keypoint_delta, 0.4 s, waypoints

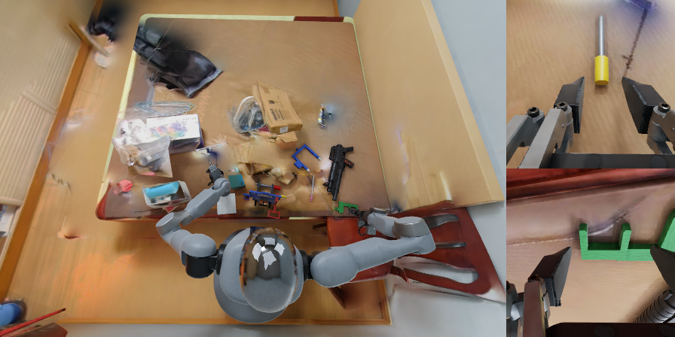R 684 1408 189, 6 95 32, -99 2 13, 74. L -257 1416 464, -31 75 59, 88 0 47, 38. Camera 1454, 1 95 32, 100 -1 0

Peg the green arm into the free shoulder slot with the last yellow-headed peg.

R504530510505500498496501499 L489525518496500497504499502
